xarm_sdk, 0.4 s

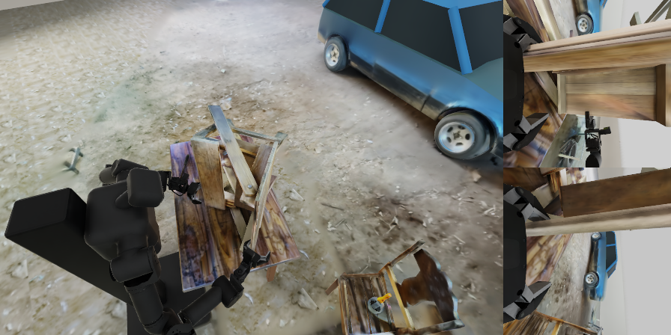R 518 -173 193, 79 58 -21, 59 -81 -1, 107. L 320 215 212, 78 -59 -21, -61 -80 -1, 107. Camera 288 -632 1431, 23 61 -76, 94 -35 0
right.set_servo_cartesian([518.4, -172.7, 193.2, -178.5, -77.9, 34.9])
right.set_gripper_position(850)
left.set_servo_cartesian([320.3, 215.4, 212.1, -176.7, -77.9, -40.5])
left.set_gripper_position(850)

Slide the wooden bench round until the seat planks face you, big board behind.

right.set_servo_cartesian([564.7, -186.8, 195.3, -178.3, -77.9, 33.0])
right.set_gripper_position(836)
left.set_servo_cartesian([301.8, 172.9, 210.5, -178.4, -78.0, -36.7])
